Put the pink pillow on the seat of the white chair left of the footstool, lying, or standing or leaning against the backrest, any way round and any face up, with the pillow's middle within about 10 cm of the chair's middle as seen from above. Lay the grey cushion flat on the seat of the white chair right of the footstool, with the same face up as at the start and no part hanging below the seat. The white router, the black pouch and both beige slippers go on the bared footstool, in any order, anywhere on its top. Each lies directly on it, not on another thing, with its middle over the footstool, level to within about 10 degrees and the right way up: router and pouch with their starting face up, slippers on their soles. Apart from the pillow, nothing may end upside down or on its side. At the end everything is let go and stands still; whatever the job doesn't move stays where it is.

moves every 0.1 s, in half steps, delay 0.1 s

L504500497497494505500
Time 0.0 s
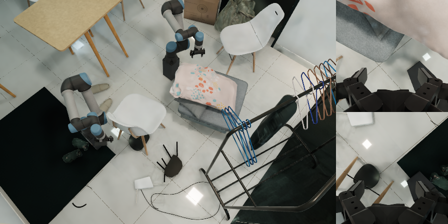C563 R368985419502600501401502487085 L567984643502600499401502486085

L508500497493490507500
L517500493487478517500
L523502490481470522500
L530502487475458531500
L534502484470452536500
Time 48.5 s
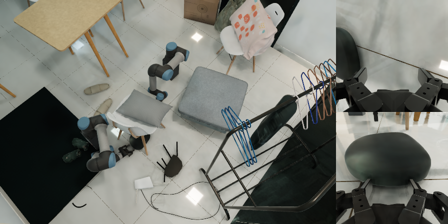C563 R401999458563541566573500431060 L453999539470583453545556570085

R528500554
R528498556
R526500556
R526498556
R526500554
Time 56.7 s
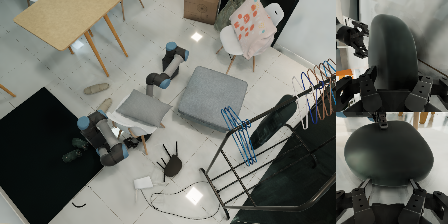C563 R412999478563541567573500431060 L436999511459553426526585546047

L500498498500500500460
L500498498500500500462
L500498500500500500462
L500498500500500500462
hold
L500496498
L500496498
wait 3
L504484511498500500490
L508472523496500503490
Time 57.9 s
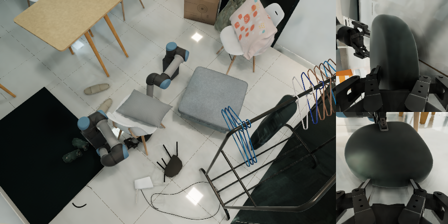C563 R412999478563541567573500431060 L436999511459553426526585546037

L517448542491500506490
L521436553489500506490
L523428561487502506490
L521430559489502506490
L516446544491500506490
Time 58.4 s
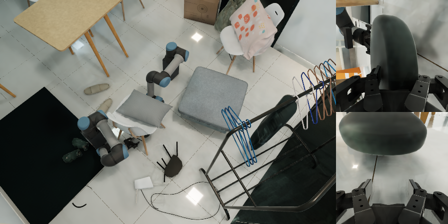C563 R412999478563541567573500431060 L440999522457547423523588541037

L510460533492500503490
L503480516
L499490508
hold
hold
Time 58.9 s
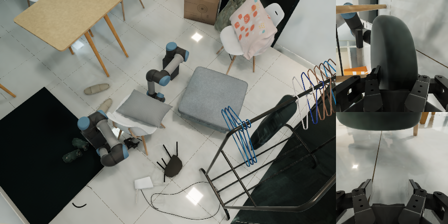C563 R412999478563541567573500431060 L442999527456543421521590537037

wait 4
R488498490498498500525 L506498511
R478496477496498503525 L512498524502500500490
R455486449493498505525 L527498552504500497490
R439480427490500510512 L539498570506502497490
R422466402488504514500 L554496600508502497490
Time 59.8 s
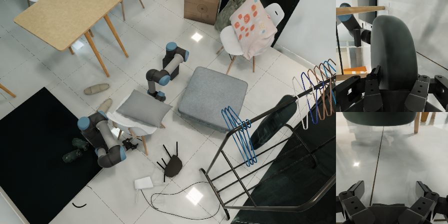C563 R407999473561544566573501432085 L445999533456544422522590538036

R416458389489508518500 L563494617510502496490
R420440378490518522500 L572488634511502494490
R428432379492526526500 L572484634511502494490
R444418380495540531500 L571462630511502494490
R453410380498546535500 L570442622513500494490
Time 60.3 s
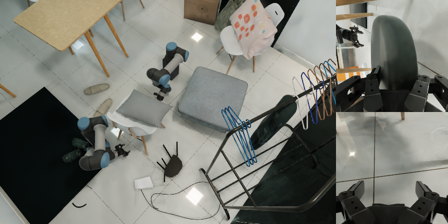C563 R390999449560558556564507424085 L460999560457551426526586544036

R468402388503556538500 L562406599513498492490
R477400392503560538500 L555384580515496491490
R486400399507564537500 L544362555513494494490
R487402401506564535500 L540358544513492494490
R487410405510564533500 L538354534511490494490
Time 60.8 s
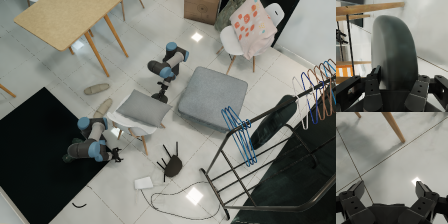C563 R384999425559574531521523405085 L473999580462561431529579554036

R486416409509566529500 L540354534511490494490
R485426415512566524500 L546354529508486497490
R486434419516568520500 L549354522504484497490
R485448425519568515500 L557356512498476498490
R485454425518570511500 L560356508496472499490
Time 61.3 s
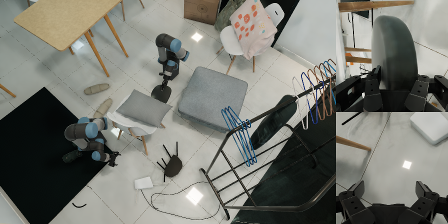C563 R381999406553584510466532412085 L482999586471566431526575561036

R484464432519570505500 L567358498490464502490
R486470431518572501500 L570358494486462502490
R485476436518570499500 L578366484484458503490
R484474434518570501500 L586372481484458503490
R483474436520570500500 L606396467486458502490
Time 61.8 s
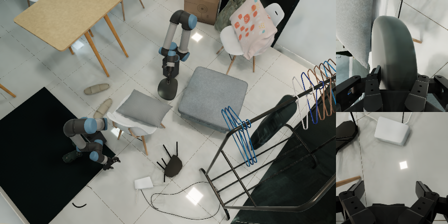C563 R378999391552585494425542448085 L498999585492559420508581558036

R484474434520572500500 L621416461486458502490
R485474436518570499500 L639456447492462499490
R485474436518570499500 L642482443496466499490
R483474436518570499500 L647510436498470498490
R485474436518570501500 L645518434498472498490
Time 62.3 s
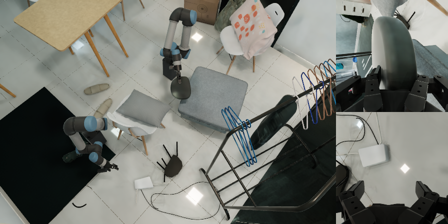C563 R374999378545587481411546503085 L527996574516552416491586551036

R485474440518566501500 L645522434500472498490
R486476444516564499500 L645522434500472498490
R488478453514552500500 L645522436500472500490
R491482459510544500500 L645524436498472500490
R493486471508528501500 L645524436500472500490
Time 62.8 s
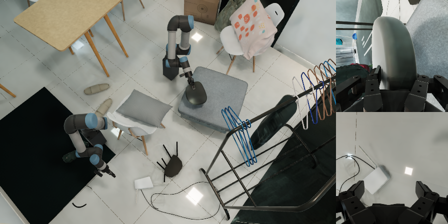C563 R371999366534591474424542550085 L560999560535550421481587546035

R494490479504522499500 L645524434500472498490
R496492489502510500500 L645524436500474498490
R499494492 L645524436500472498490
R499494496 L645526438500472500490
R499496496 L644526438500472500490
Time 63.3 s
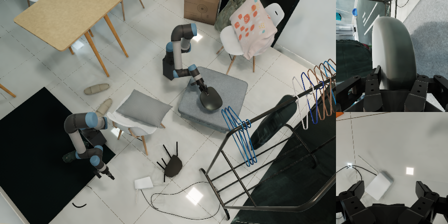C563 R371999363531591474431541560085 L592999545551548429472588539035

R499496496 L632530444500476500490
R499496496 L621532448500478500490
L599552460500482500490
L584570467500484500490
L551582481502490500490
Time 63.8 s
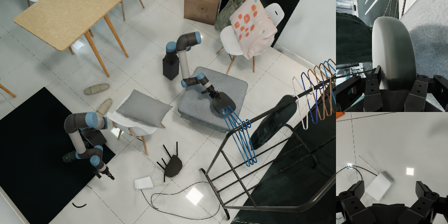C563 R371999363531591473431541560085 L618999533563547438467588532035

L530580489502494500490
L512564498
L506550501
L504528501
L504520501
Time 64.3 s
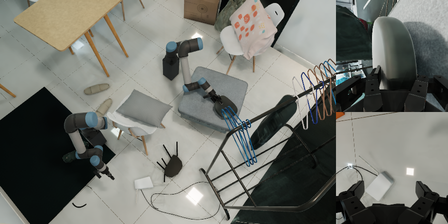C563 R371999363531591473431541560085 L623999531565546440466589531035

L504512501
L502512502
L502512502
L502510502
L502506502
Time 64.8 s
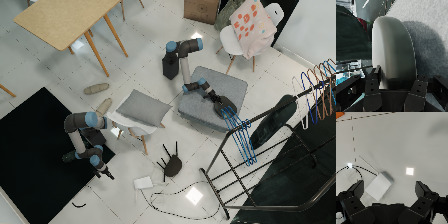C563 R371999363531591473431541560085 L624999531565547441466588532035

hold
hold
hold
L500500500500500500530
L500500500500500500530
L500500500500500500530
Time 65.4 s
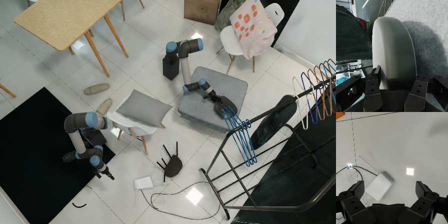C563 R371999363531591473431541560085 L624999532566547441466588532039

L500500500500500500522
L500500500500500500510
hold
hold
hold
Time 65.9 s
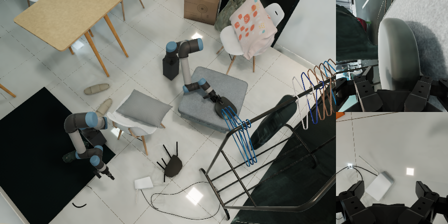C563 R371999363531591473431541560085 L624999532566547441466588532065

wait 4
L493506505
L486512511
L477518518
L476518523
L468510528
L465502531
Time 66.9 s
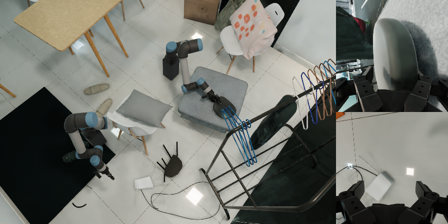C563 R371999363531591473431541560085 L620999535565547441465588532065

R510512498500496500500 L461494531
R518524499500490500500 L461492533
R542554497500478500500 L461474533
R558574496500468500500 L460458536
R580602494500458500500 L459420532
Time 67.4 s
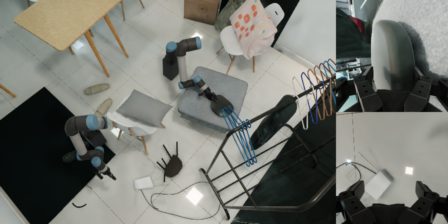C563 R375999362533591476426541554085 L612999542565547441465588533065

R586612495500454500500 L461398531
R594620494500450500500 L441372524503508504500
R594620494502450500500 L423368522505518505500
R594622494502448500500 L397370512510530510500
R593624496502448500500 L385380506514536510500
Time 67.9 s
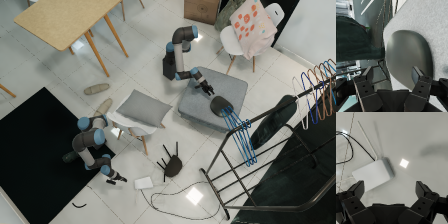C563 R395999360539591489412541524085 L600999548560550438466586537065

R587616497500452500500 L383392502516538511500
R581608498500456500500 L387398504514538510500
R567590500500464500500 L405412502510532510500
R557578500502468500500 L419424502510526508500
R539554503502478500500 L443446502507518505500
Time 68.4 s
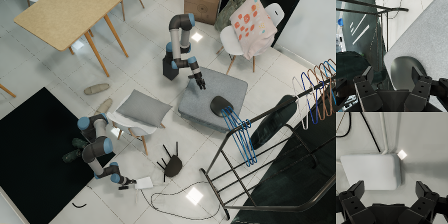C563 R413999358540591503409540493085 L576981548537562431471579555065

R527540503502484500500 L458460501505512503500
R511520504500494500500 L480480501500506502500
R505514503 L490488500
R501508506 L498494500
R499506506 L498494500
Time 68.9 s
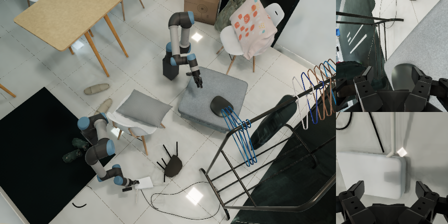C563 R418999358540591506410541485085 L570975548531565430474576559065

R499506506 L498496502
R499506504
R499504504
hold
hold
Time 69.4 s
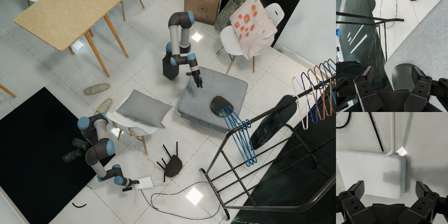C563 R418999359540591506410541485085 L569975549531564430474576559065

hold
hold
R506510501
R512520500500498500500
R523536502
R529546503500496500500
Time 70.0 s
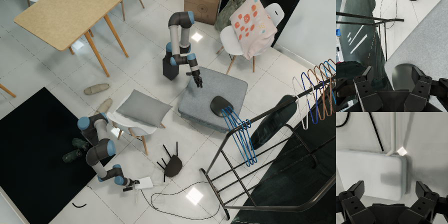C563 R419999359540591507410541485085 L569975549531564430474577559065

R525544504
R514536502
R506522501
R506518501
R504508499
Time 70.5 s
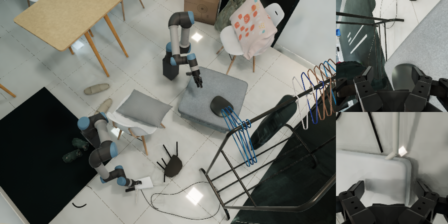C563 R423999359540591507410541483085 L569975549531564430474577559065

R502504500
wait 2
R502496500
R502492500
R506492501
R508494501
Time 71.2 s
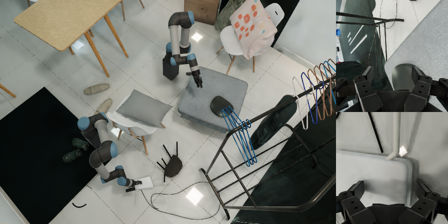C563 R423999359540591507410541483085 L569975549531564430474577559065

R513496502
R513496502
R513496502
R512498500
R508498499
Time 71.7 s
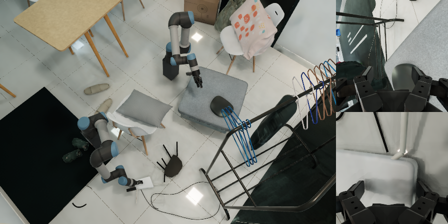C563 R425999360540591507410541483085 L569975549531564430474577559065

R504498499
hold
hold
R500498500500500500460
R500498500500500500460
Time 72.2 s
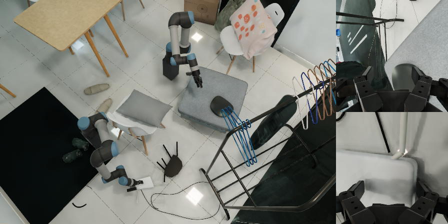C563 R426999360540591507410541483084 L569975549531564430474577559065

R500498500500500500460
R498494500500500500460
R500498498500500500460
R496498501500500500460
R498502500500500500460
